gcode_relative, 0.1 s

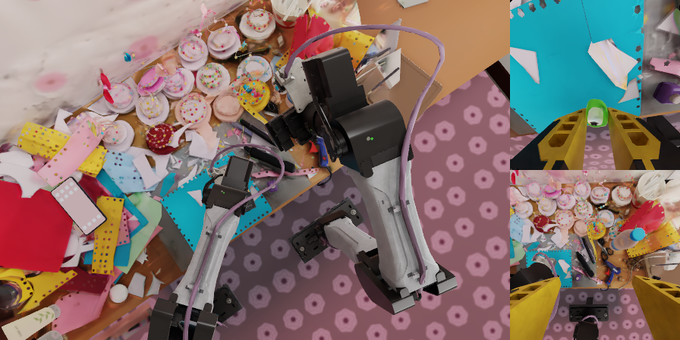R 275 -254 316, 43 0 -90, 0 -100 0, 94. L 208 -41 54, -1 1 -100, -22 -98 -1, 26. Camera 182 -89 899, 8 -6 -99, -57 -82 0

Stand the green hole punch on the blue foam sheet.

T2 G91 G1 X1.0 Y1.4 Z0.0 A0.0 B0.0 C-0.4 S0.0
